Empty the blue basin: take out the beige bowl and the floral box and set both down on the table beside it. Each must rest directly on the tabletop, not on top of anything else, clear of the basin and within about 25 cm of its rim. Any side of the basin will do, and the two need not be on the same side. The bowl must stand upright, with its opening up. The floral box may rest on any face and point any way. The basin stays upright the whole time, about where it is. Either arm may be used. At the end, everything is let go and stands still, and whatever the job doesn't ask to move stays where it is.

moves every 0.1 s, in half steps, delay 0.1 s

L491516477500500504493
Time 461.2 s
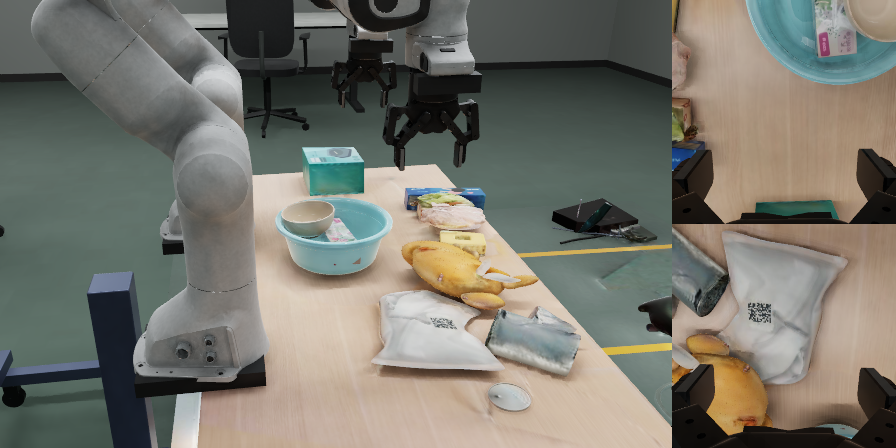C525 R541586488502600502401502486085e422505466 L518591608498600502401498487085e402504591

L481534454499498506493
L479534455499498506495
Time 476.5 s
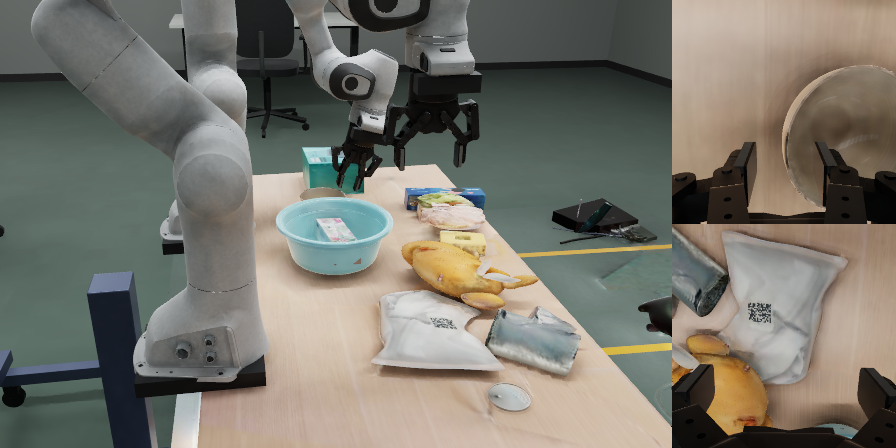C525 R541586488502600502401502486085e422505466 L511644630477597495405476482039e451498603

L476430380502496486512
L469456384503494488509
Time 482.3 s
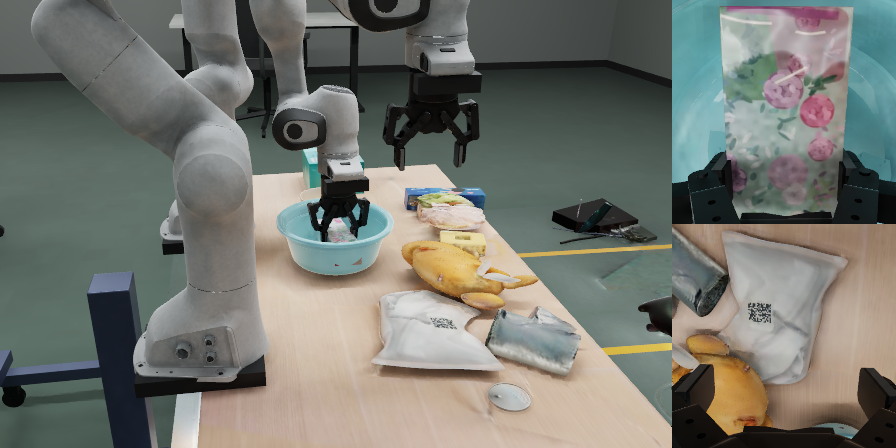C525 R541586488502600502401502486085e422505466 L506656565502600494403500474051e453498586

L500506498
L500506498
L500506498
L500506498
L500486498
L498468498
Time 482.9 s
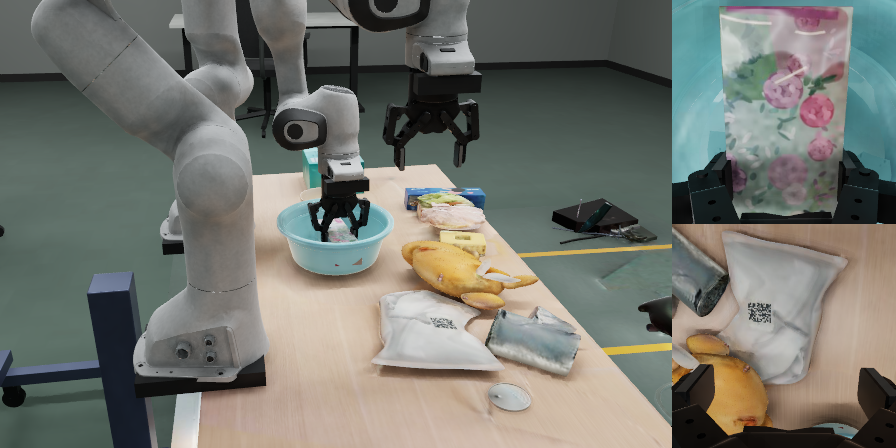C525 R541586488502600502401502486085e422505466 L506656565502600493403500475051e453498586

L498426498504502502490
L498384500508500503490
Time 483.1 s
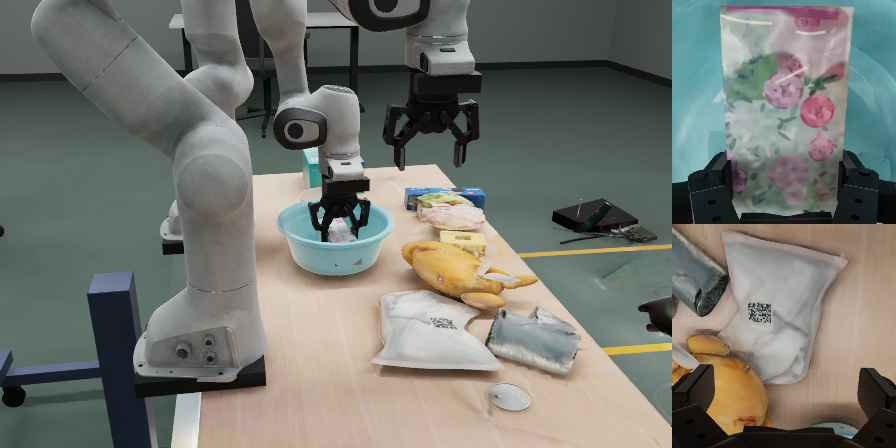C525 R541586488502600502401502486085e422505466 L506655565501600493403499476051e451498587

L501356508512498501490
L500342516516496498490
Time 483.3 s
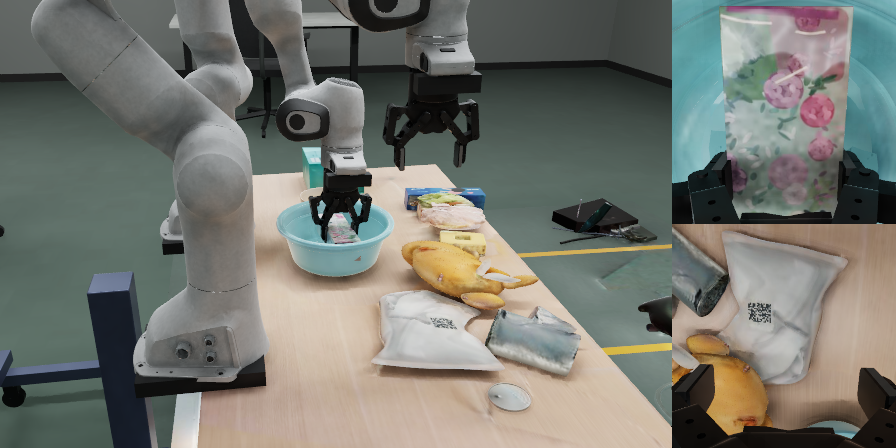C525 R541586488502600502401502486085e422505466 L506650563498600493403496478051e443497589

L495380526517494494490e302524507
L493424529515494494490e361524498
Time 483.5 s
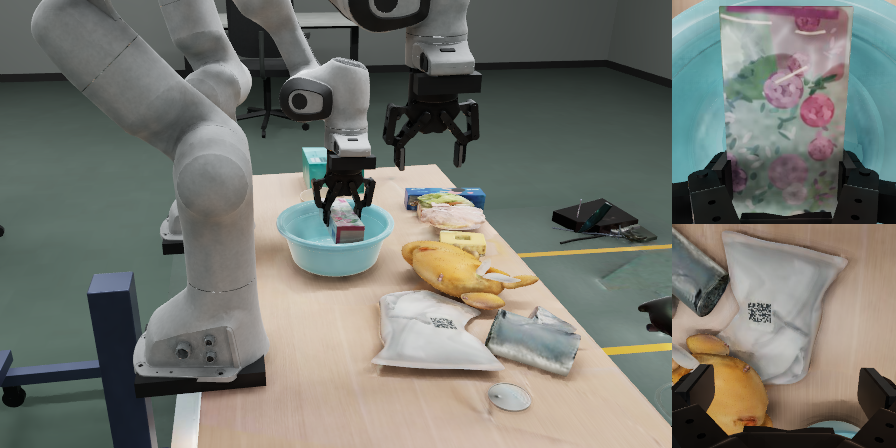C525 R541586488502600502401502486085e422505466 L507637561497600495403496478051e427497591

L488464533513494495490
L486488533510494499490
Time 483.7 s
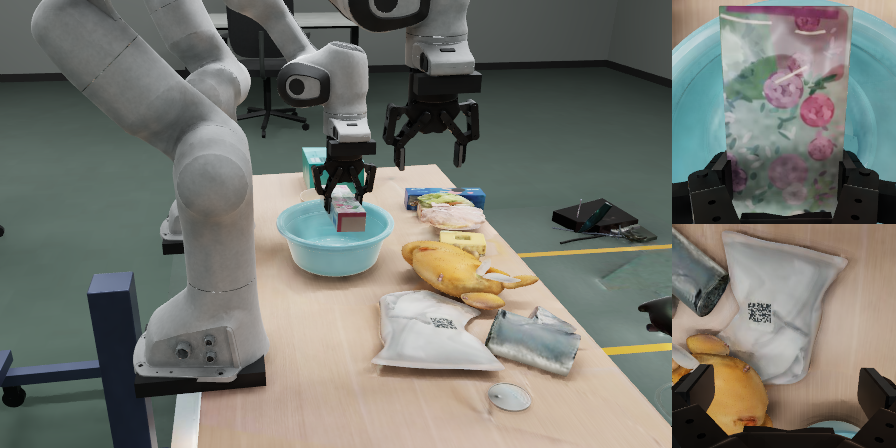C525 R541586488502600502401502486085e422505466 L507633561499600496402498478051e420498591

L487496529510494501490
L489496525508494501490
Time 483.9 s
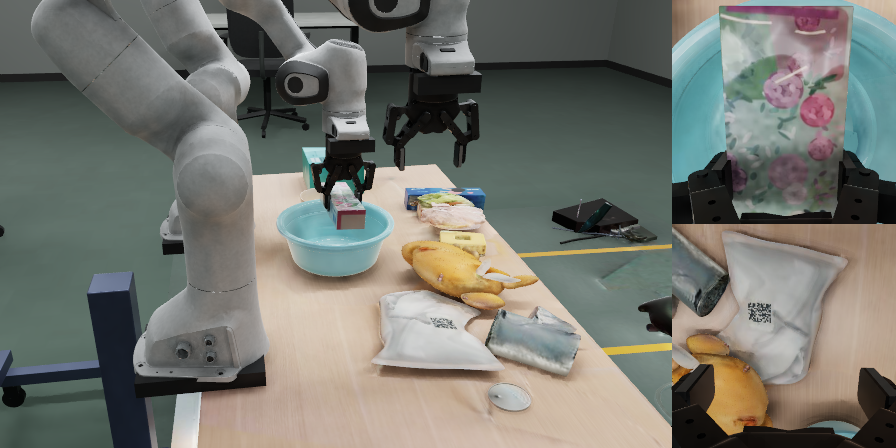C525 R541586488502600502401502486085e422505466 L506633563499600497403498477051e418499591

L493494521508496499490
L496492516506498497490
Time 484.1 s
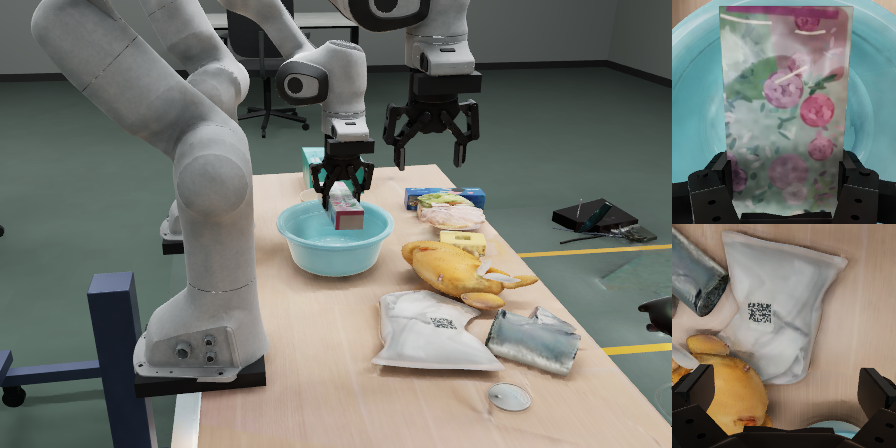C525 R541586488502600502401502486085e422505466 L506633564498600499403498476051e417499590

L499492508
L500496504
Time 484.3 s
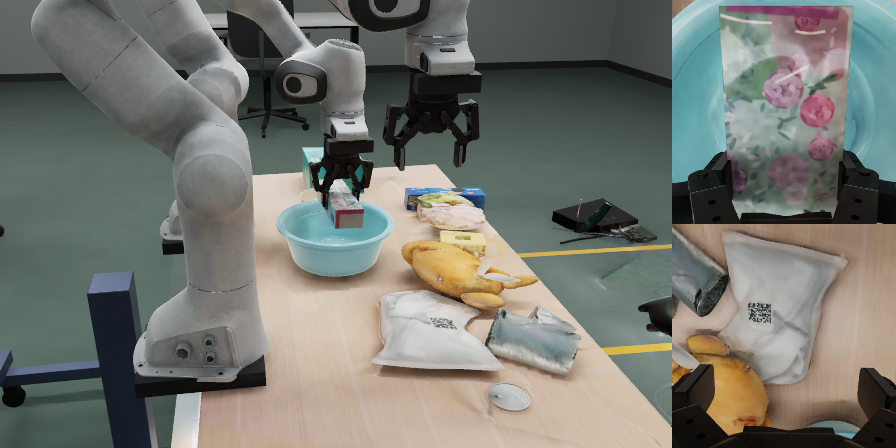C525 R541586488502600502401502486085e422505466 L506633565499600500403499476051e416499590

hold
hold
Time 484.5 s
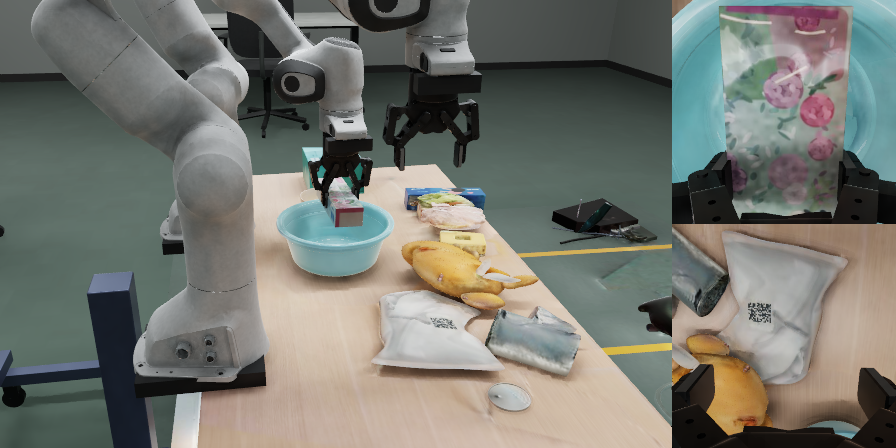C525 R541586488502600502401502486085e422505466 L506632566500600501403500476051e414500590

hold
L500502496
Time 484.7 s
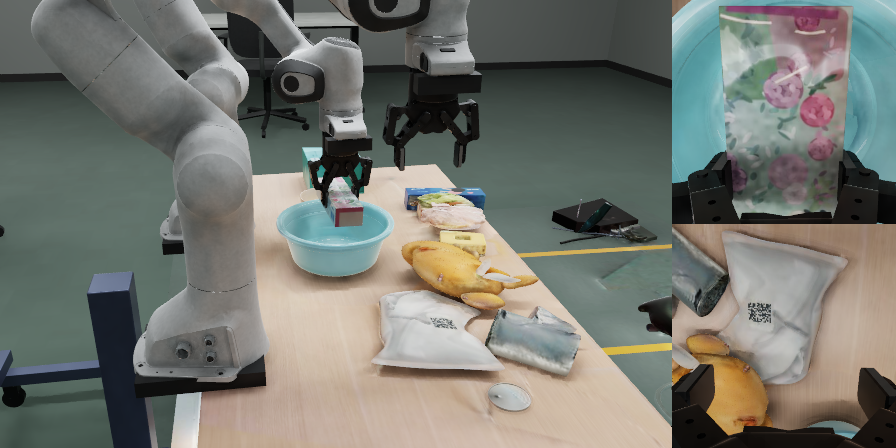C525 R541586488502600502401502486085e422505466 L505632566500600501403500476051e414500590

L500502496
L500502496
L500502496
L500502496
L500502496
L500502496
L500502496
L502502496
L502500496
L502500496
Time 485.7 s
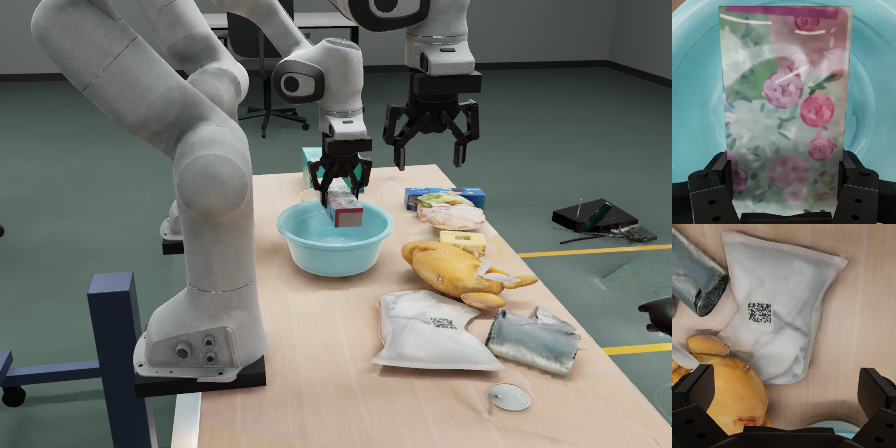C525 R541586488502600502401502486085e422505466 L505632566500600501403500476051e414500590

L502498496
L502498496
